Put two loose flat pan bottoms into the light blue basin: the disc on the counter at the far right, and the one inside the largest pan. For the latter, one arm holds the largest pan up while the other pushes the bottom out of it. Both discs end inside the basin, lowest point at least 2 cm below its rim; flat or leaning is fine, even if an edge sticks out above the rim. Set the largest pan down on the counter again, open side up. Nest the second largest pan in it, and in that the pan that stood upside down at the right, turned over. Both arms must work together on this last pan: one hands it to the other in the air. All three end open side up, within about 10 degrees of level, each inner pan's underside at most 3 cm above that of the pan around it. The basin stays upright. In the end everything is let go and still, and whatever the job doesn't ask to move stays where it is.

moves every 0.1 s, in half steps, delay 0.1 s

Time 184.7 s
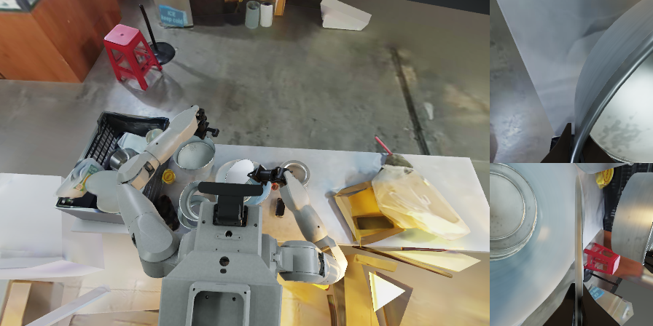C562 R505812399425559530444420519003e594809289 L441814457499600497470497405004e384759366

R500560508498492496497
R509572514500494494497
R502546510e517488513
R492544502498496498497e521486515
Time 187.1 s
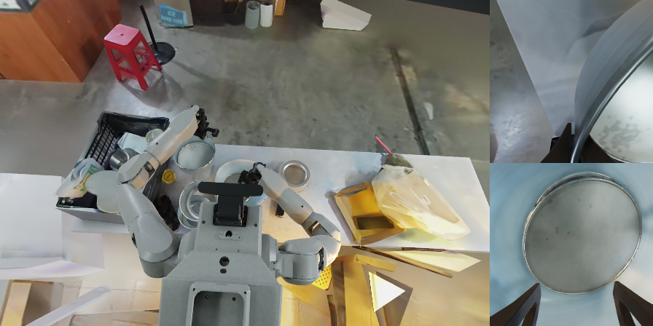C562 R503838398472596508408471527055e592803315 L441814457499600497470497405004e384759366

R516438503509500522500
R518448497509500526500
R518456491507500528500
R518458491507500528500
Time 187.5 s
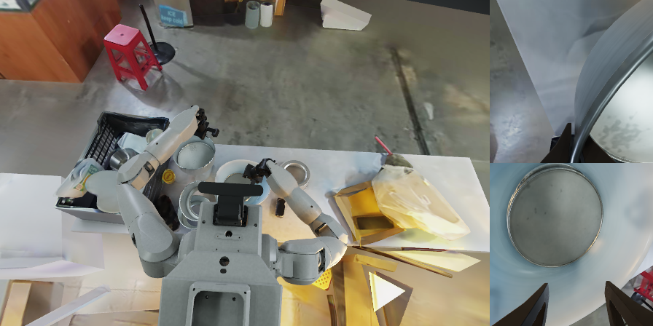C562 R504823400455588514416453525048e598800313 L441814457499600497470497405004e384759366

R520456493509500528500
R514476495505500514500
R510500494
R502510496
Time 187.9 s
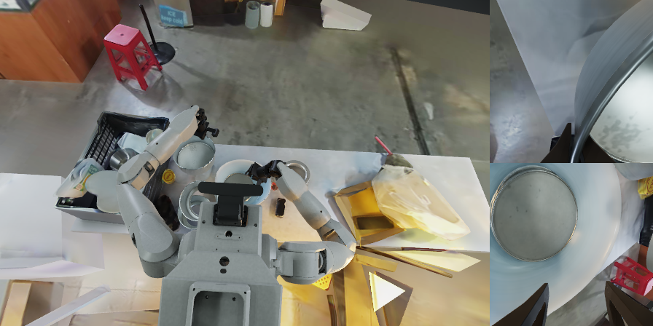C562 R507816399442579519424439523048e604799306 L441814457499600497470497405004e384759366

hold
hold
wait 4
R504492504492500508460 L510472494504504494497
R508484508483500517460 L521444489506508490497
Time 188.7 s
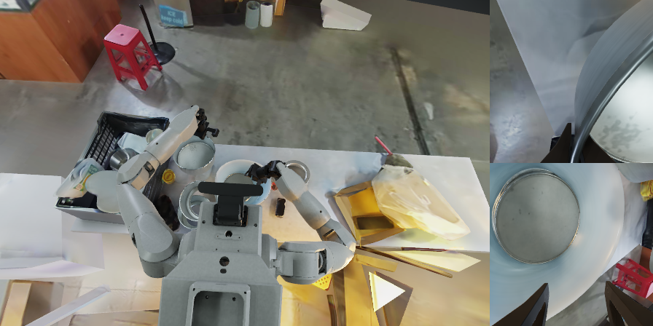C562 R507816398441579517424439523042e604799307 L441814457500600498470498405004e384758366

R515486511483502517464 L521438489506508490497
R517484515483502515485 L516438491508506492497e472464499
R513482511481502517500 L519436487508508492497e470460497
R513482513485502515500 L515436489508508492497
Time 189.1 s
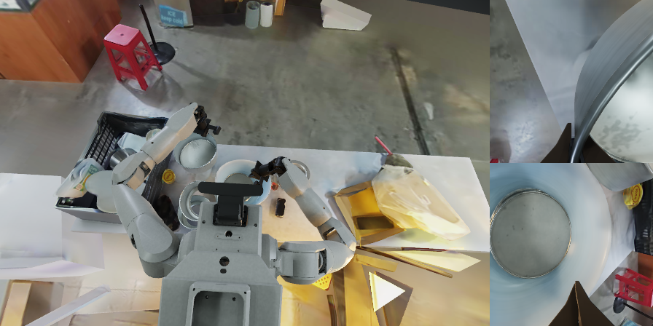C562 R507814399431572506433433532000e604798308 L447803454508600501465504406004e380755365

R517484515483502515500 L518434495510508490497
R517482511479500519500 L527436489509510488497
R517484513485502515500 L521454487506508492497e480472497
R519482515483502515500 L527454485508510490497e478470495
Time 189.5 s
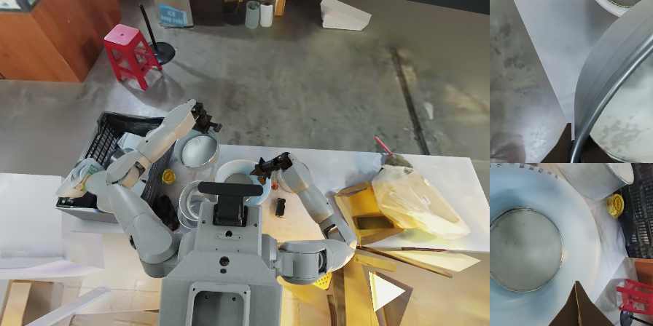C562 R509810401422563497442430542000e605797310 L452791452515599506460511409004e376751365

R517480513477500519500 L531442484511512485497
R513484513485502515500 L521456489509508488497
R515486515485502513500 L527462487509510488497
R512478509477500521500 L539468478511514483497
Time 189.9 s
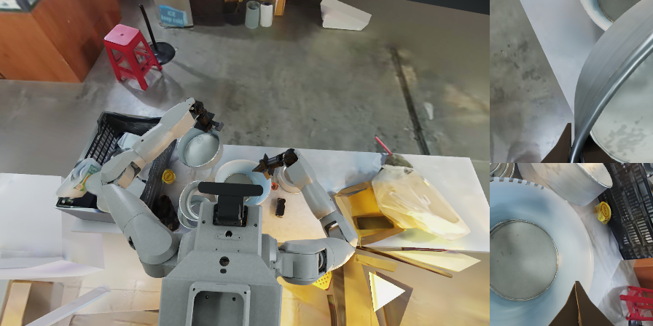C562 R512806403416553490450430551000e606795313 L458782449524597510456520413004e373747364

R517478517473502523500 L553462469513518479497
R517478519473502523500 L554466467515520477497e483504485
R509478516473502525500 L553470469515520477497e485506485
R505480518473502525500 L548472468513518479497
